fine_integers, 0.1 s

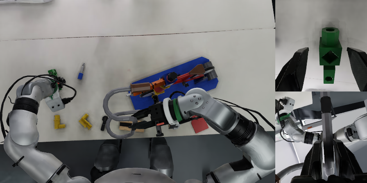R 183 13 265, -28 89 -37, -95 -19 25, 12. L 322 308 28, 29 11 -95, -35 94 0, 50. Camera 176 -7 862, 15 2 -99, 3 -100 -1
18288,1346,26472,-16019,15555,13317,1198,32207,30757,2802,-4989,27905,794,4997

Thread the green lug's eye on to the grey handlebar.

18290,1342,26444,-16007,15582,13334,0,32483,31055,2224,-5048,27829,881,5012
